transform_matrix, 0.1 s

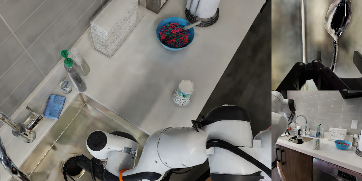R 445 496 -141, 0 -1 -100, 94 35 0, 61. Camera 219 508 1062, 31 -23 -92, -60 -80 0
matrix: -0.352 0.936 0.002 0.445 0.936 0.352 -0.006 0.496 -0.006 0.000 -1.000 -0.141; gripper: 0.061

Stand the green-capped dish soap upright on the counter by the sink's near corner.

matrix: -0.350 0.937 0.003 0.445 0.937 0.350 -0.007 0.493 -0.007 0.000 -1.000 -0.088; gripper: 0.060
